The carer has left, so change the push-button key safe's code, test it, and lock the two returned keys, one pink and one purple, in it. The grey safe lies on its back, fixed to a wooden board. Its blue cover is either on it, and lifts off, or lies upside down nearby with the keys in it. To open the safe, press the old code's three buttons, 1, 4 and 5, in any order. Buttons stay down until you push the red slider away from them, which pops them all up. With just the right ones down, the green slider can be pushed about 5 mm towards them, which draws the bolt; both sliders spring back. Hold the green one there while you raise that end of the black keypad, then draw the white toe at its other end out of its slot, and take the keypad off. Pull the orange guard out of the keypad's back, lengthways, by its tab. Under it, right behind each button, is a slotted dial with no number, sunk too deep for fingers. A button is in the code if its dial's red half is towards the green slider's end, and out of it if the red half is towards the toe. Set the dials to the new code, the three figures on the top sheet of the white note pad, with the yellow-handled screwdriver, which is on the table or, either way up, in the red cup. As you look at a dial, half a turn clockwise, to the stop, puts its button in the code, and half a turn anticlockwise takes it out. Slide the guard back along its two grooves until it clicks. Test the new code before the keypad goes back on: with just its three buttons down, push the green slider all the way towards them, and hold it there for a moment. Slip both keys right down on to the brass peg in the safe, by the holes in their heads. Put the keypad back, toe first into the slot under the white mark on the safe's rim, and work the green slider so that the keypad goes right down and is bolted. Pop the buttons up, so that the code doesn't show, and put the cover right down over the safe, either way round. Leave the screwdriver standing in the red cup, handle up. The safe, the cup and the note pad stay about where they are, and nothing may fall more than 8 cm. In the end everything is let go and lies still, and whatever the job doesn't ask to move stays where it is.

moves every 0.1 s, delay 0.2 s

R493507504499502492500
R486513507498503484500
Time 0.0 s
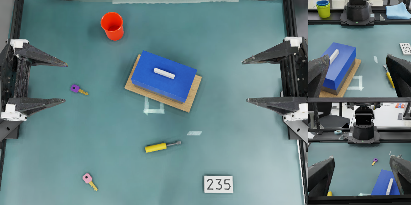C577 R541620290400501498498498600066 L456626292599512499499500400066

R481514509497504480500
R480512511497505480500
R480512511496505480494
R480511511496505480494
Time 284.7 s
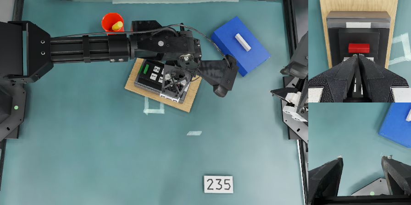C577 R567646297462588528547492588045 L513672307502600500464500407000

L497503500
L498502500
hold
hold
hold
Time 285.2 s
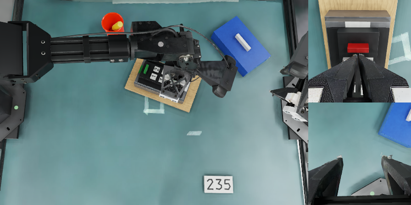C577 R567646297462588528547492588045 L512673307501600500464500407000

L503501499499500500500
L506502498498500498500
L506501498
L508499499499500496500
L509499499499500496500
L508499499499500497500
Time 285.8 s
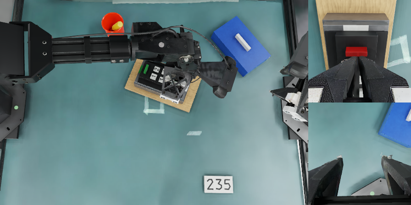C577 R567646297462588528547492588045 L513673306502600498464499407000

L509499498498500496500
L511499497498499495500
L510498498499500495500
L507498499499500497500
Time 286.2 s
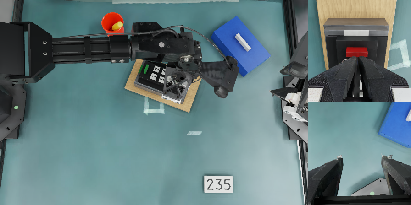C577 R567646297462588528547492588045 L515674306505600497465499406000

L505498500
L505498500
L505498500
L505498500
L504499499
L504499499
L505498499
L500493501501500500500
L494488503502501502500
L489478506502501501514
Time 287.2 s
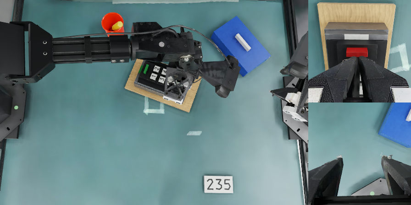C577 R567646297462588528547492588045 L516674306506600497465499406000

L487468506502501500512
L486468508502500499537
L486474507501501500529
L487483508501501501517
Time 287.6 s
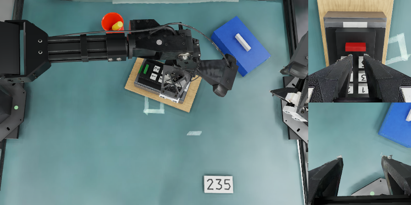C577 R567646297462588528547492588045 L512670306503600498465499406017

L489485509
L490486509501499500500
L490485509
L490486509501500500500
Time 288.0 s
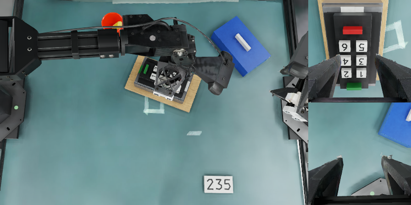C577 R567646297462588528547492588045 L509666307501600499464499407039

L491486509501500501500
L493488508
L496490507
L498490506
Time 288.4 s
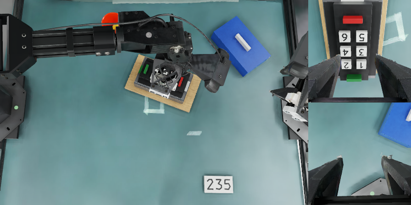C577 R567646297462588528547492588045 L506665308498600499464498407039

L498489506
L498489506
L498490506
L498492505
L499496503
